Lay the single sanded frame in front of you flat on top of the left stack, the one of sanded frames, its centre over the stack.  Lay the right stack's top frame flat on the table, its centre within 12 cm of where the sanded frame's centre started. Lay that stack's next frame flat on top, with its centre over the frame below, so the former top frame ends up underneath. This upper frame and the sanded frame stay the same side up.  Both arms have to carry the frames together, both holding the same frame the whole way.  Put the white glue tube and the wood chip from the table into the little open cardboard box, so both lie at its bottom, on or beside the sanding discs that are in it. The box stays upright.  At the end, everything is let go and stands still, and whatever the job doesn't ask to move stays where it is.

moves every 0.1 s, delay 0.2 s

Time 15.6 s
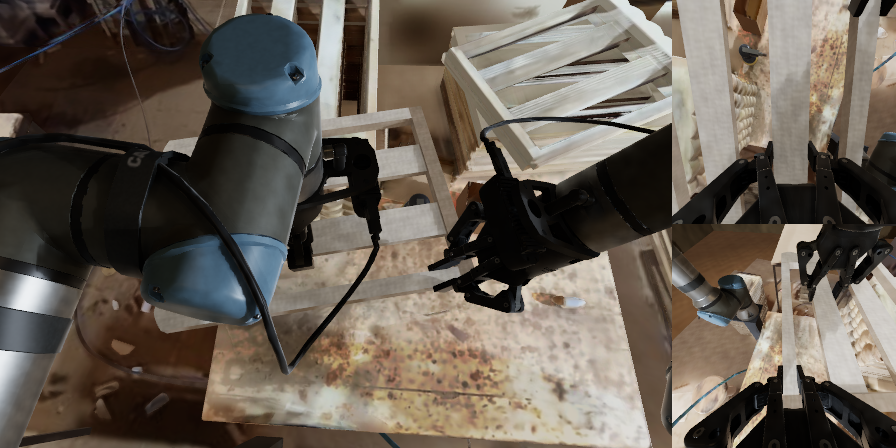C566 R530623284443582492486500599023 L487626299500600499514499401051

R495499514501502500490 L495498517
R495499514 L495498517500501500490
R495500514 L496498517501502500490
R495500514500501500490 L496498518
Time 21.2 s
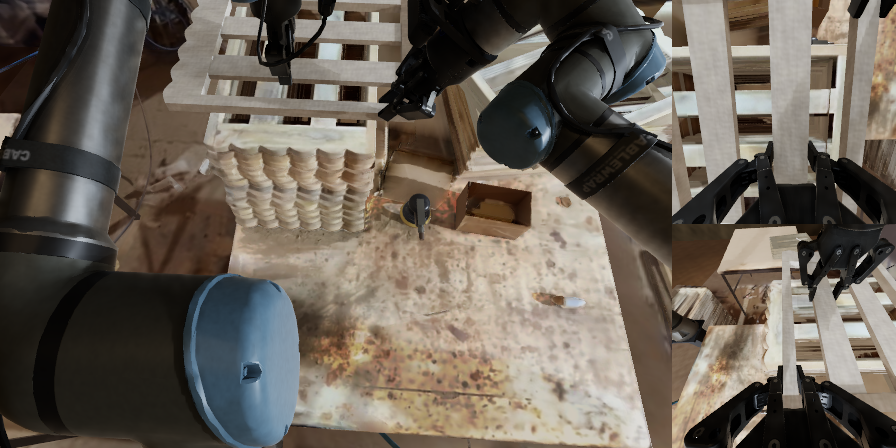C566 R517624354442581504507500600023 L478627379500600499493499400050

R500502506 L500501506
R500503504 L500502504
R500504502 L500503502
R500505501 L500504502
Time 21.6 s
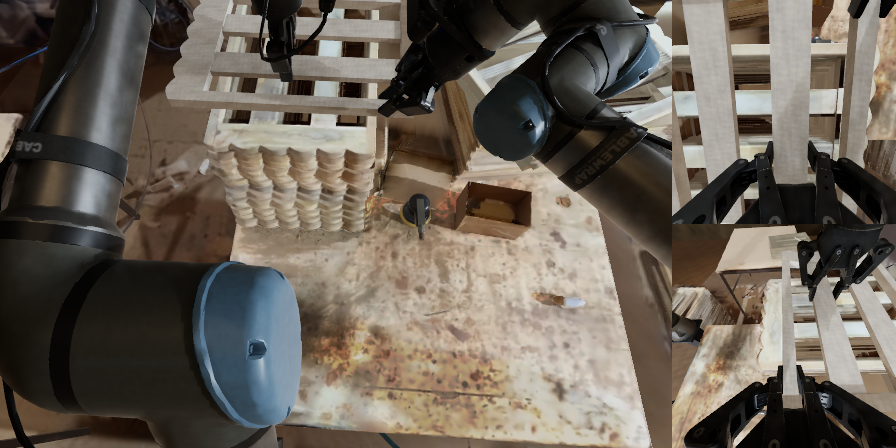C566 R517625357442581504507500600023 L479628382500600499493499400050

R500505501 L500504502
R500505501 L500504502
R500505501 L500504501
R500505501 L500504501
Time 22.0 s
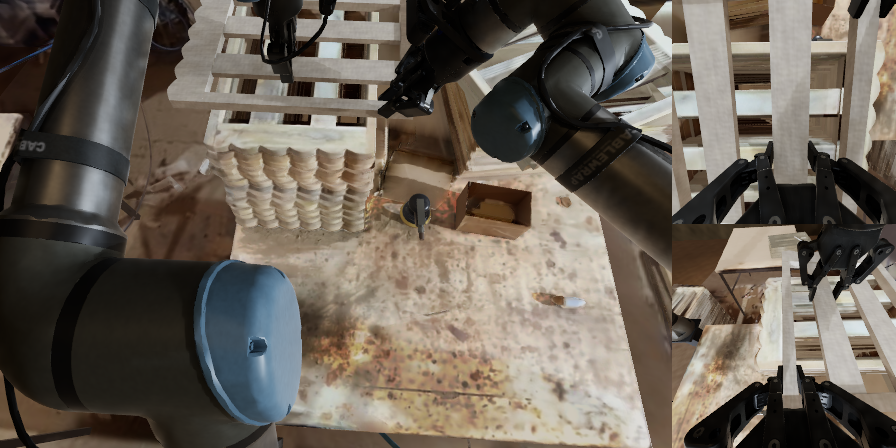C566 R517626358442581504507500600023 L479629382500600499493499400050

R500503500 L500502501
R500502500 L500501501
R500503500 L500501501
R500502500 L500502501
